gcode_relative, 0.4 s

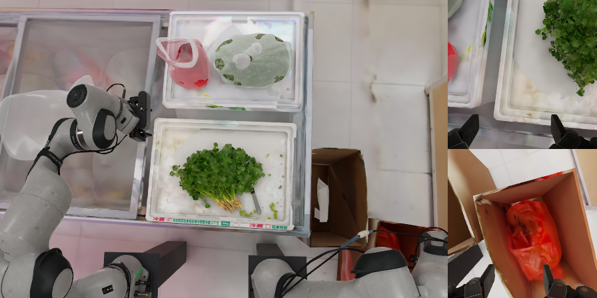R 65 -855 16, 0 1 -100, -40 -92 -1, 62. L 570 158 247, 1 -29 -96, -100 -4 0, 89. Camera 288 -206 1403, 16 8 -98, 1 -100 -8

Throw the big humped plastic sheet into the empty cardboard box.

T1 G91 G1 X0.0 Y0.0 Z0.0 A0.0 B0.0 C0.0 S62.7
T2 G91 G1 X40.9 Y112.1 Z-2.3 A6.7 B0.2 C-0.3 S89.2
